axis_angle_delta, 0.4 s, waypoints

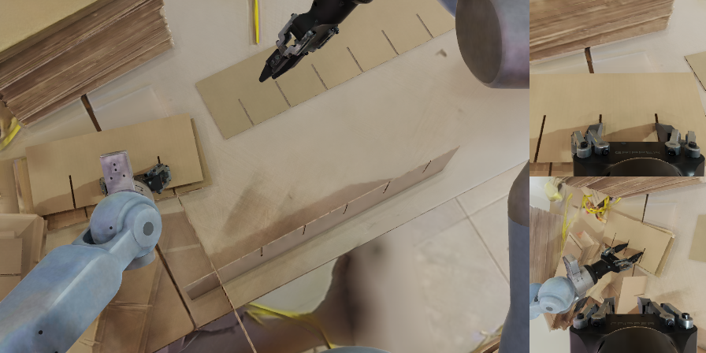R 530 -177 335, -7 71 -70, 17 -69 -71, 31. L 592 58 59, 54 -16 -83, -27 -96 1, 74. Camera 122 49 1292, 27 -14 -95, -47 -88 0

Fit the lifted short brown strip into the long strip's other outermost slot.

right position: 0.0 0.0 0.0; gripper: 3.3
left position: 0.3 0.0 0.4; rotation: -0.10 -0.99 0.07 0.6; gripper: 6.5
